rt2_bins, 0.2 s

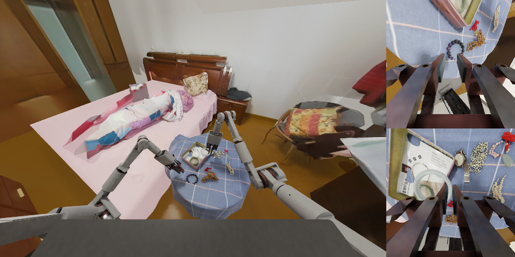R 604 -122 101, 2 8 -100, -20 -97 -9, 9. L 462 85 91, -10 -55 -83, -14 -82 56, 23. Base. Camera 113 0 752, 76 0 -65, 0 -100 -1

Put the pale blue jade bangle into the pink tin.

0 154 156 128 135 125 128 255 128 128 128 128 128 128 180 128 128 128
